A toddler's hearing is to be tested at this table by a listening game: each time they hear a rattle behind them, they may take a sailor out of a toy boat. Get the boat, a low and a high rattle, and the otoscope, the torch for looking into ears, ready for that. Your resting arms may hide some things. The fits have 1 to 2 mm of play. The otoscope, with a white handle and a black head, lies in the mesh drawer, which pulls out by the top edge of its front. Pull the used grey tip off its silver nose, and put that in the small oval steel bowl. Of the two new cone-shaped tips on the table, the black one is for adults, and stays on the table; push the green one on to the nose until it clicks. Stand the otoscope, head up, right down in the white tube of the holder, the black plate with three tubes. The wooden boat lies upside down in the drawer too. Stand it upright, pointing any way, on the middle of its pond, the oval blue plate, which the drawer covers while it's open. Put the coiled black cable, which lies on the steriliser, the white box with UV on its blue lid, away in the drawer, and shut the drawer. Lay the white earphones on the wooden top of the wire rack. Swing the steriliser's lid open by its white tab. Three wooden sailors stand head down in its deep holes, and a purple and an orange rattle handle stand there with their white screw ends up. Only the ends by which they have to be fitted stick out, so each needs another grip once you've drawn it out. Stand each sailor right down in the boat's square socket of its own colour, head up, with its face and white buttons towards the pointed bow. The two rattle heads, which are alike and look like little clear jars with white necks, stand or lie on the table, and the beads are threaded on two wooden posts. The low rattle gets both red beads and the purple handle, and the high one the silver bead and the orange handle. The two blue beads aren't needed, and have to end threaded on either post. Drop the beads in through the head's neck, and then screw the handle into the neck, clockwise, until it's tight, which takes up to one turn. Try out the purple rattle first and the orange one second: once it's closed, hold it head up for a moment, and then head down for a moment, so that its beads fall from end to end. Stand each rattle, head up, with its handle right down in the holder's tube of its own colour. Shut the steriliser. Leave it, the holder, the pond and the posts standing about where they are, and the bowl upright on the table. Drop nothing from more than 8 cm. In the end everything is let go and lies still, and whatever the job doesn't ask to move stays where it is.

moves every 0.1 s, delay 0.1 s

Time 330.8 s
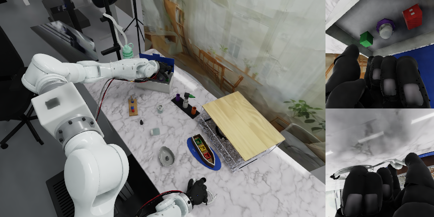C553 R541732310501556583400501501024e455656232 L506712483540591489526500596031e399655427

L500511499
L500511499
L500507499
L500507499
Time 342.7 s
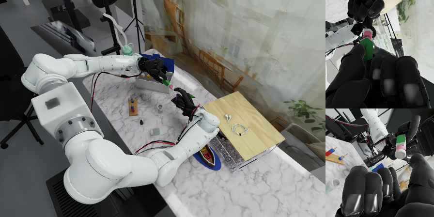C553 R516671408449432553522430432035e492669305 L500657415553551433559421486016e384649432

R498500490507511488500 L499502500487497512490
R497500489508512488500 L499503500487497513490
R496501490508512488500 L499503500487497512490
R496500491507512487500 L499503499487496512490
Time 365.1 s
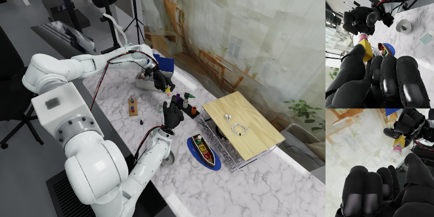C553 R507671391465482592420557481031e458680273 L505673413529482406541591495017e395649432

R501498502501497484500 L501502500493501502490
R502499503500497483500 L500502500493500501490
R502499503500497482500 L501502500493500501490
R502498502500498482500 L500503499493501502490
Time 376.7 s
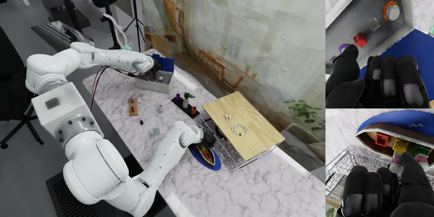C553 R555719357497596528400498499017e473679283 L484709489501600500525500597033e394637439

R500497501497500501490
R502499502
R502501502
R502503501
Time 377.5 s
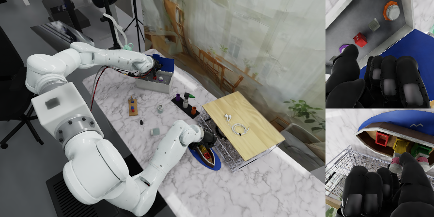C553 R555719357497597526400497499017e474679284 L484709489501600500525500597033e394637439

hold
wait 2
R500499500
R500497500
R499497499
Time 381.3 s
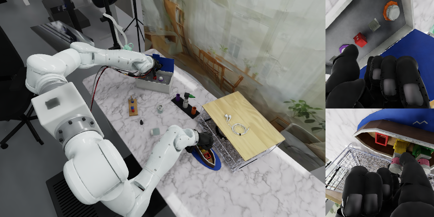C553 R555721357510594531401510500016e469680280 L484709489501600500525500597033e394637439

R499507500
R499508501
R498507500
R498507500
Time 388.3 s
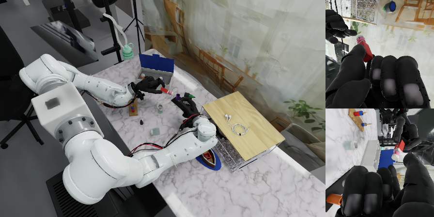C553 R520681399427462558474437427026e479674307 L498678418589530466545440566016e368655424

R497495504503499504500e504500496 L503497488500503494490
R499496503e505500494 L502497492500502496490
L502498494500501497490
L502498493500502496490
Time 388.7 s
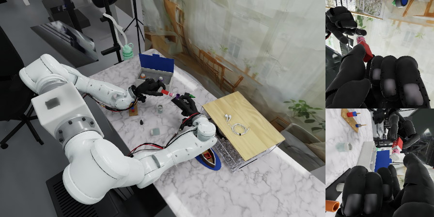C553 R519680400429457556478439424026e479674307 L499677414590523463543437565016e371658422

L502498492500502496490
L503498493500502496490
L503497493500502496490
Re504501493 L502498495
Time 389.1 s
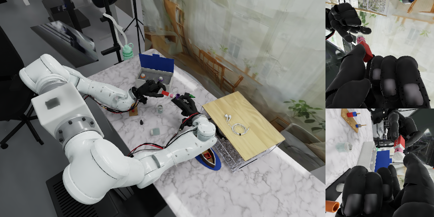C553 R519680400429457556478439424026e480674306 L499676411590519460542435563016e373660421

Re504501493 L501498498
R499503499
hold
hold
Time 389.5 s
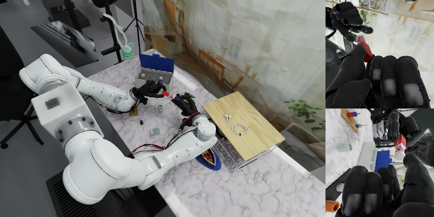C553 R519680400429458556478439424026e480674305 L500676410590518460541434563016e373661420

hold
hold
hold
hold
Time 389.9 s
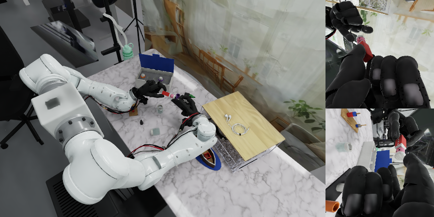C553 R519680400429457556478439424026e481674305 L500675410590517460541434563016e373661420

hold
Le495509489
Le490517477
L499502501e489520470
L499502501e490520467
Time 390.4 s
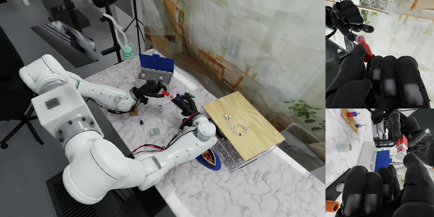C553 R519680400429457556478439424026e481674305 L500674410590517459541434563016e371665414

L498504501e491521464
L498505502e491521459
L497506503e493521456
L497506504e495520454
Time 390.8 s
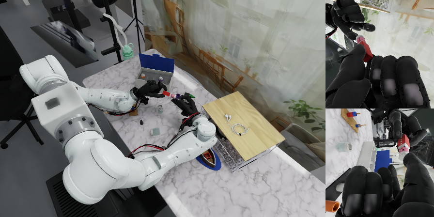C553 R519680400429457556478439424026e481674305 L501674409590516458541434563016e370671403

L497506505e498518452
L497506505e502517451
L496507505e505515451
L496507504
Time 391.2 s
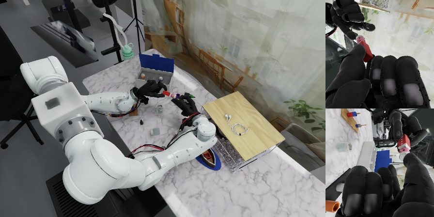C553 R519680400429457556478439424026e481674305 L501674409590516459540433563016e370676392

L497506504
L498505501
L499503499
L499502500
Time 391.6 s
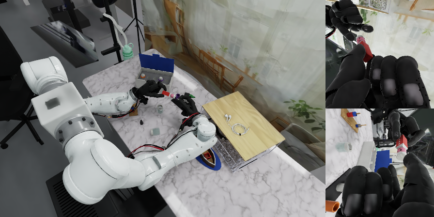C553 R519680400429457556478439424026e481674305 L500675410590517460541434563016e371678386

hold
hold
hold
hold
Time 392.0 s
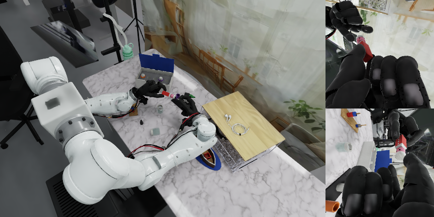C553 R519680400429457556478439424027e480675305 L500675410590517460541434563016e371678384

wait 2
R494497505499500499505
R489495508498499498505
R487493508499498497500
R492495505
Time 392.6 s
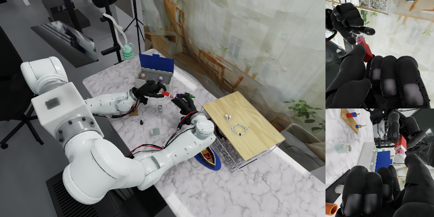C553 R516678402427460556477438425030e479675305 L500675410590517460541434563016e371678384

R493497504
R492499504
R492499504
R493499504e499502496
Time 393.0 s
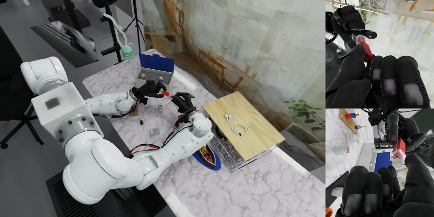C553 R513678404427460555477438425030e478675305 L500675410590517460541434563016e371678384

R493498504e499502496
R493499502
R496499501
R498499501
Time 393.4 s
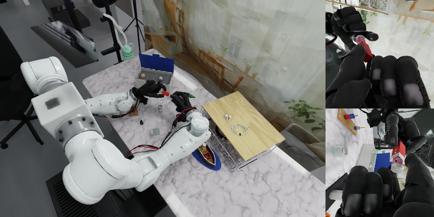C553 R511677405427460555477438425030e477676304 L500675410590517460541434563016e371678384

hold
hold
hold
R499500501499500499468
R500500500499500499468
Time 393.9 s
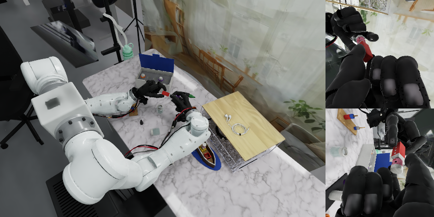C553 R511677405427461556477438425017e477676304 L500675410590517460541434563016e371678384

R500499500500500500488
R500500500500500500488
R500500500500500500488
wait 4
L500500500500500500524
L500500500500500500524
L500500500500500500514
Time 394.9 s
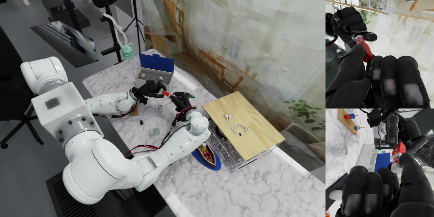C553 R511677405427461556477438425017e477676304 L500675410590517460541434563024e371678384

hold
hold
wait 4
R504503494498500495490 L489499505
R509505488496499491490 L478498511
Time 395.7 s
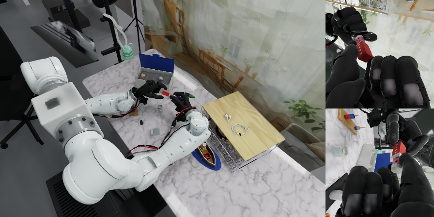C553 R511677404426463556475437426017e478676303 L499675410590517459541434563032e369677384

R515508481495499487490 L472507515499498505500
R518508479494499484490 L472515517497496510500
R513504485496500488490 L480512511498497508500
R511503487496499489490 L481513511498496508500
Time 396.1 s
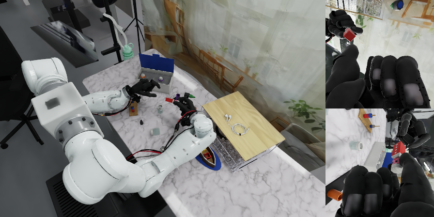C553 R517681397420481557465438430017e482676298 L488679416589524462544440567032e360674384

R513507483495499486490 L478518514496495511500
R514506484495500488490 L479517513497496511500
R513506484495500488490 L479517513498496511500
R513508482495499486490e512497480 L477519515497495512500
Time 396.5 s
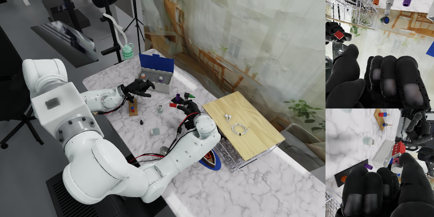C553 R522683391418499557455441434017e485675293 L481686421587535466548451573032e352670383

R512507484496499488490e511497481 L479517513497496510500
R512508483495499488490 L479516512497496510500
R514509481494499486490 L477519515496495512500
R513506484495499488490 L480516513497496511500
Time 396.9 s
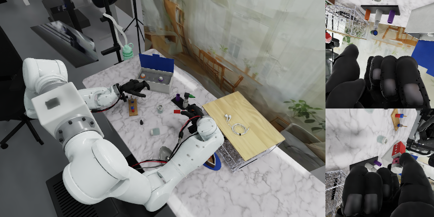C553 R528687384419519555444446437016e489674287 L472694427583547470549464579032e346666382

R512506484495499489490 L480516513497496511500
R514508482495499486490 L478518515496495512500
R512507484495500488490 L480516513497496510500
R511507484495500489490 L480515513498496510500
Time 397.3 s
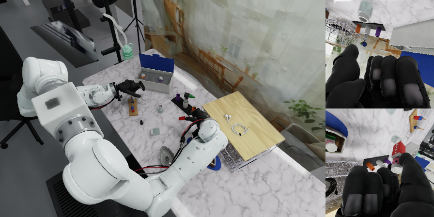C553 R533689377423536553436452440016e491673281 L463701432577558472549476584032e341662381

R514508482495499486490 L477519515497495512500
R512507484495499488490 L480516513497496510500
R511507484495499488490 L481515514497496510500
R514508481495499486490 L478518516496495512500
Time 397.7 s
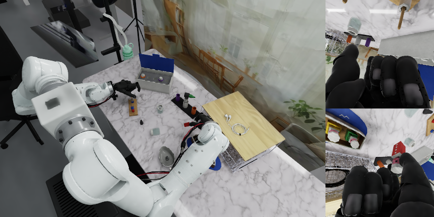C553 R539692371431553549429461442016e491672275 L455708438569568473546488588032e338659382

R511507483495499489490 L481515513497496510500
R513508482494499487490 L484512511498497509500
R517509478494499483490 L483513512498497509500
R517511475493499482490 L490507508499498505500
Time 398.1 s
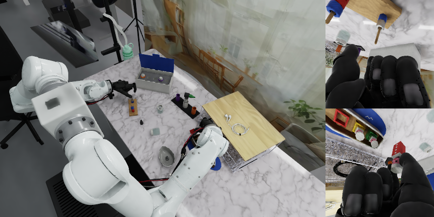C553 R545696363443570544422473443016e491670269 L447714442560575473542499591032e337657383

R517512474492499482490 L497503503
R517511475493499483490
R517511475493499483490
R516513476493499483490
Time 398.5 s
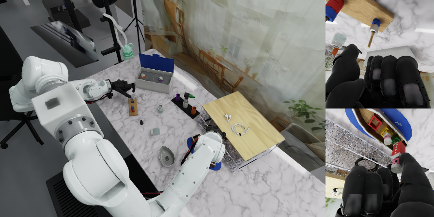C553 R554700353464586536417489445016e489668260 L446715443559576474541500591033e337656384

R514514478493498485490
R506510486495499492490e499493486
R503512492498499495490e499495491
R504515495498499495490
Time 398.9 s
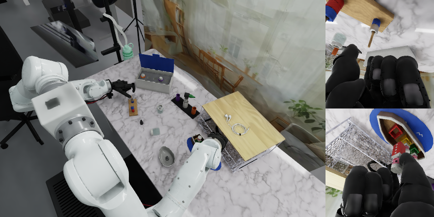C553 R558704347477592531417498444016e488666255 L446715443559576474541500591033e337656384

R503518493497500497490
R501510496
R500509498
R501510499
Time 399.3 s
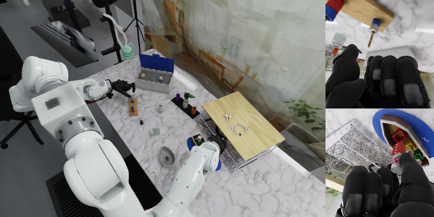C553 R559709346481594529417500444016e487666253 L446715443559576474541499591033e337656384

R500510499
R500509499
R500508500
R500508500
